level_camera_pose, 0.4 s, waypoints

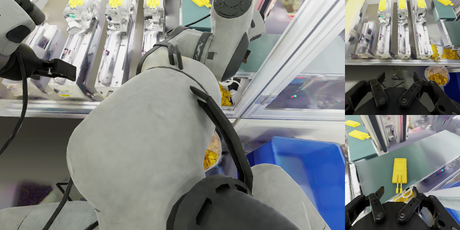R 223 445 504, 32 81 50, 85 -1 -53, 88. L -296 338 295, -2 89 46, 100 3 -1, 88. Camera 719, 2 88 48, 100 -2 0
R556611376532581550585499447088 L426585324498589546600503499088

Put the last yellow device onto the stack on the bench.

R562626387531580551585500448088
